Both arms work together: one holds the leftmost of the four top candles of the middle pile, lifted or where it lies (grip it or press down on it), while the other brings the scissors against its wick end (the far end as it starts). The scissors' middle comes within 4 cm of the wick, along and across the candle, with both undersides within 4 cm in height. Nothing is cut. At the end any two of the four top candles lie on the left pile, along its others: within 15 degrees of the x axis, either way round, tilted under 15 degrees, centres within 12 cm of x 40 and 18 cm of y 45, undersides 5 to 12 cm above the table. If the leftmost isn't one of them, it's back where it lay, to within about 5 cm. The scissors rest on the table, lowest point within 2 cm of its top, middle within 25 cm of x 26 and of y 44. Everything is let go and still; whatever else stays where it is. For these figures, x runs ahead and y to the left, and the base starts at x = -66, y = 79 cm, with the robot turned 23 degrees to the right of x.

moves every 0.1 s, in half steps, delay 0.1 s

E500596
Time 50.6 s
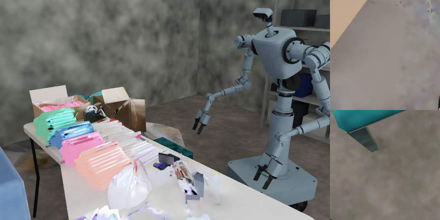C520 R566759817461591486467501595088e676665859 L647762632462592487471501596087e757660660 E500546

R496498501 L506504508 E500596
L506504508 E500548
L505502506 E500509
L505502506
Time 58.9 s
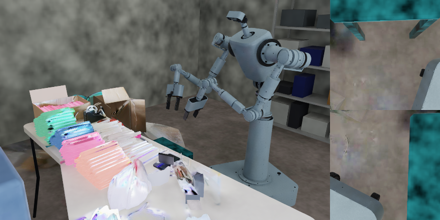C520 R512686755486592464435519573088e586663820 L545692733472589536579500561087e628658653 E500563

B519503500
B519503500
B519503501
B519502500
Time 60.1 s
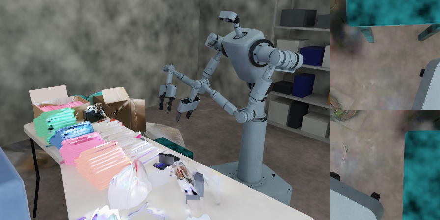C520 R499686749486592464435519573088e572663814 L531692727472589536579500561087e615658647 E500563

B519502501
B519502500
B519502500
B519503500
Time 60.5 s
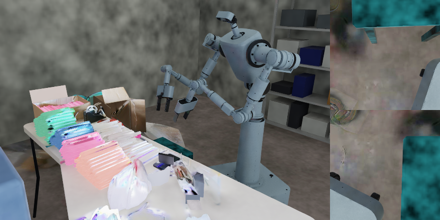C520 R494686747486592464435519573088e568663812 L527692725472589536579500561087e610658645 E500563

B519503500
B519503501
B519503501
B520502500
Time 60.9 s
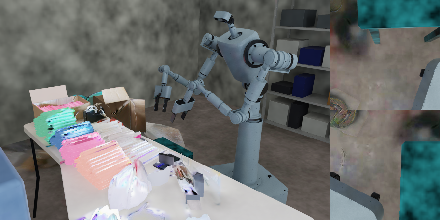C520 R490686745486592464435519573088e563663810 L522692723472589536579500561087e606658643 E500563

B520502500
B520502500
B519503500
B519503500
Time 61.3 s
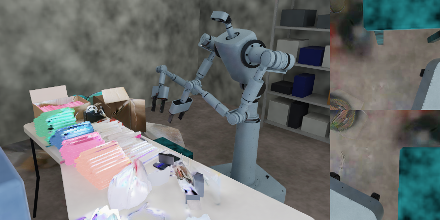C520 R485686743486592463435519573088e559663808 L518692721472589536579500561087e601658641 E500563

B519503500
B519503500
B519503500
B519503501
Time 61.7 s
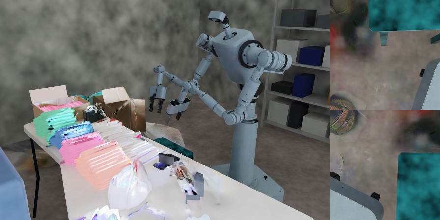C520 R481686741486592463435519573088e554663806 L513692719472589536579500561087e597658639 E500563

B519502501
B519502500
B520502500
B520503500
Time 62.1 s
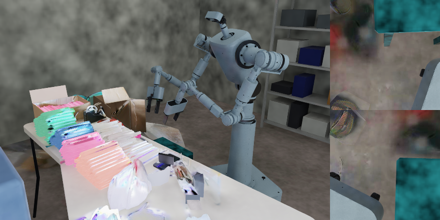C520 R476686739486592463434519573088e550663804 L509692717472589536579500561087e593658637 E500563

B520503500
B519503500
B519503500
B519503501
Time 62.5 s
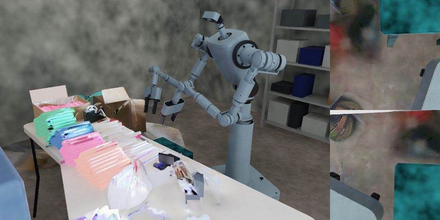C520 R472686737486592463434519573088e545663802 L504692714472589536579500561087e588658635 E500563

B519502501
B519502500
B519502500
B519503500
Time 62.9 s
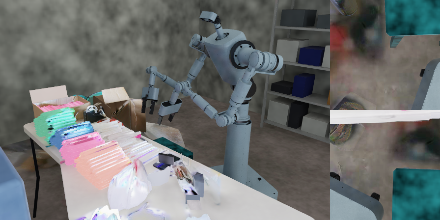C520 R467686735486592463434519573088e541663800 L500692712472589536579500561087e584658633 E500563

B520503500
B520503501
B520503500
B519503500
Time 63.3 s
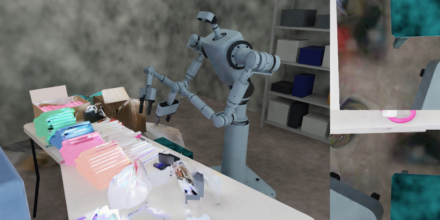C520 R463686733486592463434519573088e536663798 L495692710472589536579500561087e579658631 E500563

B519503500
B519502500
B519502500
B519502500
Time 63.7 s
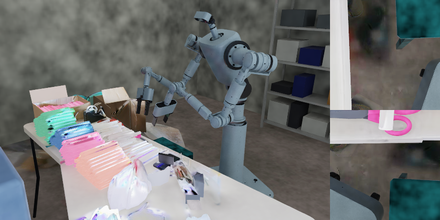C520 R458686731486592463434519573088e532663796 L491692708472589536579500561087e575658629 E500563

B519503500
B519503500
B519503501
B519503501
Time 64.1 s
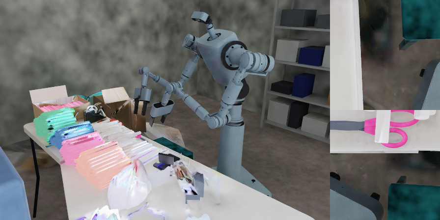C520 R454686729486592463434519573088e527663794 L486692706472589536579500561087e570658627 E500563

B519502500
B520502500
B520502500
B520503500
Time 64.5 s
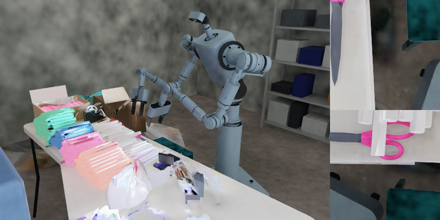C520 R449686727486592463434519573088e523663792 L482692704472589536579500561087e566658625 E500563

B519503501
B519503500
B519503500
B519503500
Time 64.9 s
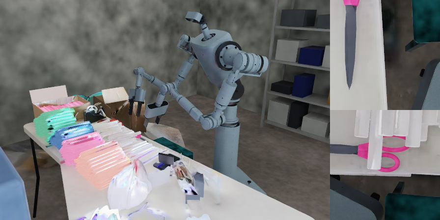C520 R445686725486592463434519573088e519663790 L478692703472589536579500561087e562658623 E500563

B519503500
B519502500
B519502501
B519502501
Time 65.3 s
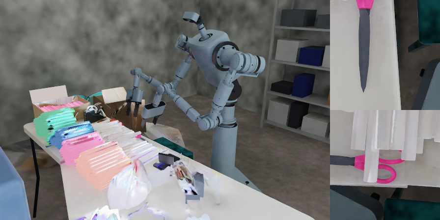C520 R441686723486592463434519573088e514663788 L473692700472589536579500561087e557658621 E500563

B520503500
B515502500
B510502500
B505501500
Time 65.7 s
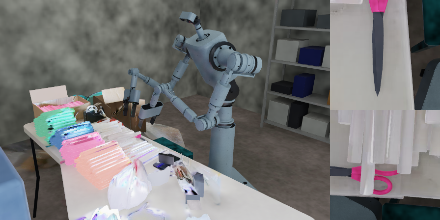C520 R436686721486592463434519573088e510663786 L469692698472589536579500561087e553658619 E500563

hold
hold
hold
L494512506500500500491
L487522513500500500491
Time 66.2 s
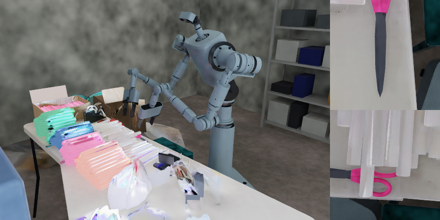C520 R436686721486592463434519573088e509663786 L468693699472589536579500561084e552657619 E500563

L480540523500500500475
L472554535499500502477
L474570534498500499476
L475580532498500499481e482488515
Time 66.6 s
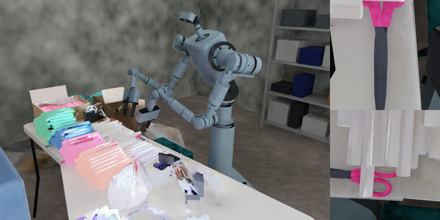C520 R436686721486592463434519573088e509663786 L464700704471589536579501562058e551656622 E500563

L484568518498500499494
L494556504
L499538502
L502526501
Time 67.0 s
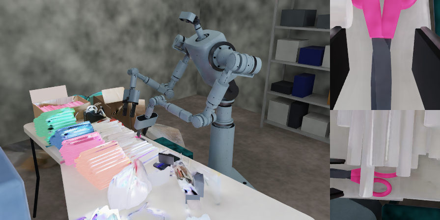C520 R436686721486592463434519573088e509663786 L460716708471589535579501561040e549655624 E500563

L500514500
L500504500
hold
hold
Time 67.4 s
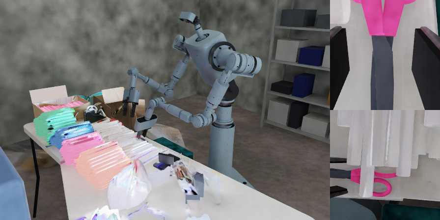C520 R436686721486592463434519573088e509663786 L459718708471589535579501561040e549655624 E500563

hold
L501502498
L501504498
L502504501
L503506499
L503506499502502501500
L503506499
L501506498
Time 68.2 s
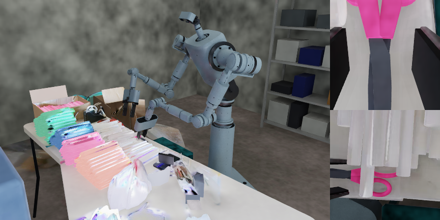C520 R436686721486592463434519573088e509663786 L460718709471589536579501561040e549655624 E500563

L501506498
L500504500
L500504500
L501506498
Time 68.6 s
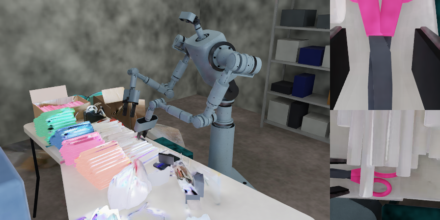C520 R436686721486592463434519573088e509663786 L460719708471588536579501561040e549655623 E500563

L500506500
L500504500
L500500500
hold
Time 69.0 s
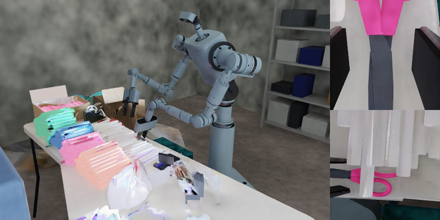C520 R436686721486592463434519573088e509663786 L460720708471588536579501561040e549655623 E500563

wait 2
L500500500500500500466
L500498500500500500466
L500500500500500500484
L500500500500500500493
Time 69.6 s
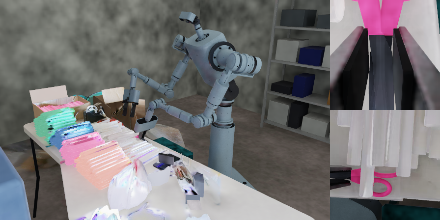C520 R436686721486592463434519573088e509663786 L460720708471588537579501561014e550655623 E500563

L507498492500500500493
L514496483500500500493
R508512502504498495491 L526498471
R516524503508498490491 L534498461
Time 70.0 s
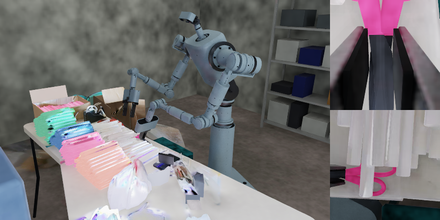C520 R436687721487592464434519573085e509663786 L462719706471589536579501561014e552657621 E500563

R531546502513500481475 L540500454
R543564503515500473476 L543500451
R547572503518498470466 L543488453e554524477
R548576501521498469471 L539472456e551520485
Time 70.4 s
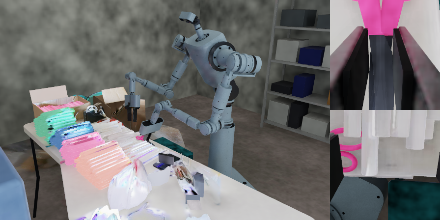C520 R444698722502596474437522575050e508663784 L470719695471589536580501561014e560662613 E500563

R532570493512500483488 L524446459500496500490
R516562488 L508424463
R502542486 L493410456502492501490
R489524482 L483400448502488501490
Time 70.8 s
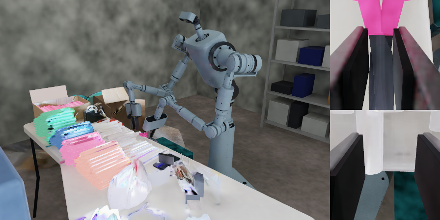C520 R449712721513597481440523576031e508663780 L475706686471589535578501562014e565664610 E500563

R479510481 L472406436500488500490
R477502480 L463414427500488500490
R477500480e485490470 L452434415499494502490
R477500480e485490468 L446450407
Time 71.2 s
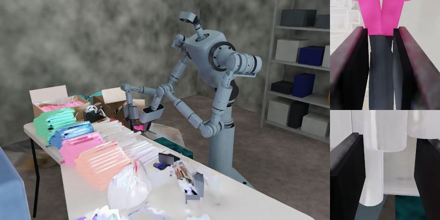C520 R445715717513597481440523577031e506662777 L469687672469589533573500568014e558661606 E500563

R477500480 L441466399
R478500482 L437478397e460470424
R483502486 L439482398e462468422
R487506487 L440482394
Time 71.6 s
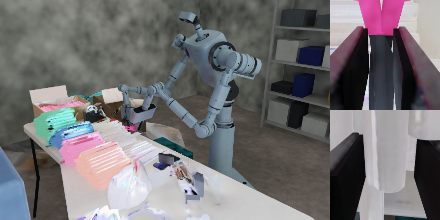C520 R441715713513597481440523577031e503660772 L457680651468589533573501569014e550656593 E500563

R494504494 L446482409
L453486419
Re507500485 L467490445
Re507500484 L478492463
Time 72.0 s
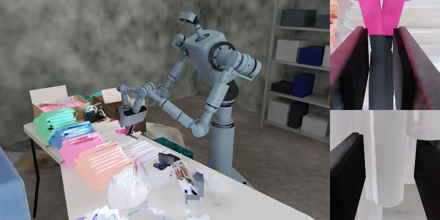C520 R439715712513597481440523577030e501659771 L446677632468589533572501569014e544650583 E500563

L491496482
L497498495
hold
hold
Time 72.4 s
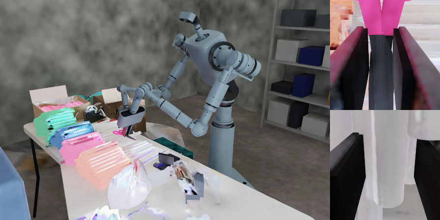C520 R439715712513597481440523576030e502659770 L444677629468589532572501569014e543649581 E500563

R500500500501500498480
R500500500500500500480
R500500500500500500491
R502502501501500498491
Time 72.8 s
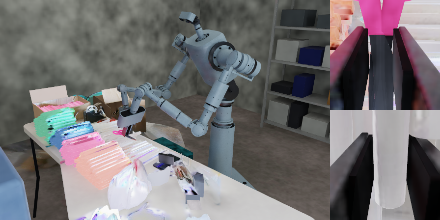C520 R439715712513597481440523576020e502659769 L444677629468589532572501569014e543649581 E500563

R500500500500500500491
R499486502
R496476505
R493456508
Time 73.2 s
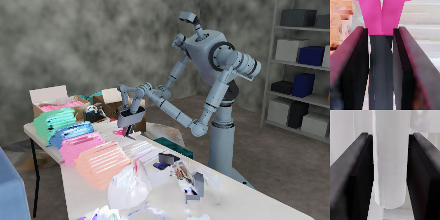C520 R439714712513597481440523576020e502659769 L444677629468589532572501569014e543649581 E500563

R492436510
R514436475500496500490
R539444439499492497490
R552460416499492496490e516488430
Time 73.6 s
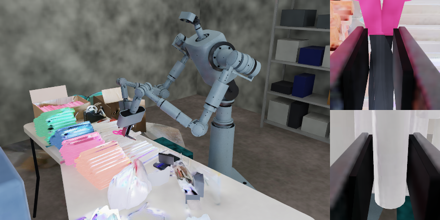C520 R440703712514597482439523576020e499658768 L444677629468589532572501569014e543649581 E500563

R559474408501492498490e525486424
R566478399499490496490
R565480403499490496490
R565480403499492497490
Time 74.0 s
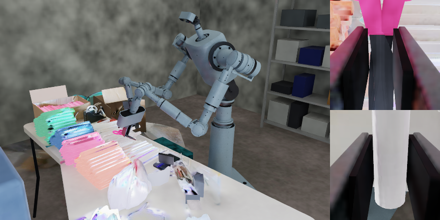C520 R454696690518597482435525571020e504654752 L444677629468589532572501569014e543649581 E500563

R565484403
R564488405
R566490406
R558492418 L497512501
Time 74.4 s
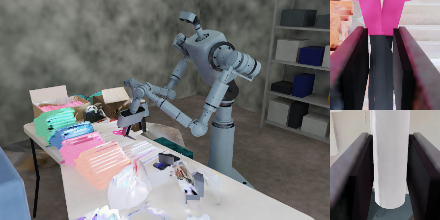C520 R468693670519597483433526570020e510651740 L444677629468589532572501569014e543649581 E500563

R549494432e505484472 L493522502
R532494452e494490486 L491536501503498499490
R518496470 L487548502
R511498485 L496540507
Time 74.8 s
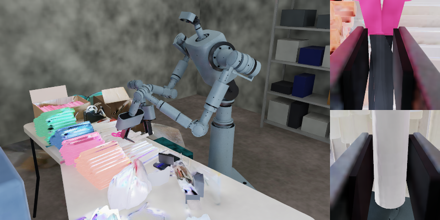C520 R477692657520597483433526570019e512648734 L442682629467589533572501570014e544649582 E500563

R506500496 L503528509500498500490e513514517
Re485500508 L509516511e514514515
Re482502511 L514508515
R495500503 L508502509
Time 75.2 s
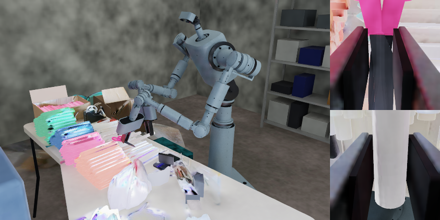C520 R478691655520596483433526569019e511648733 L442688630467589532571501570014e546652584 E500563

L503502503
hold
hold
hold
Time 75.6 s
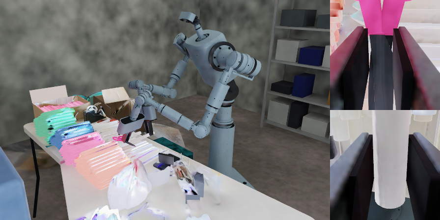C520 R478691655520597483433526569019e511648734 L443688631467589532571501570014e547652584 E500563

hold
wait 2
L502500501
L503500503
L503500503
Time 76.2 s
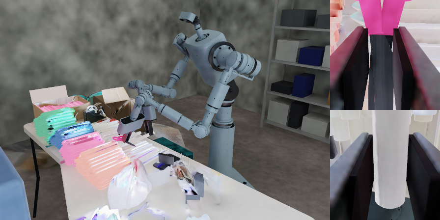C520 R478691655520597483433526569019e510648734 L443688631467589532571501570014e547652584 E500563

L503500503
L503500503
L503500503
L503500503
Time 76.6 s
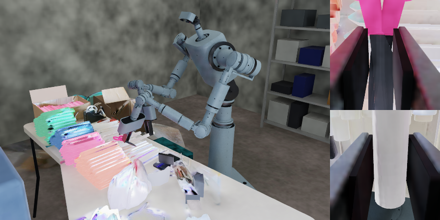C520 R478691655520597483433526569019e510648734 L444688632467589532571501570014e547652585 E500563

L505500504
L505500504
L503500503
L503500503
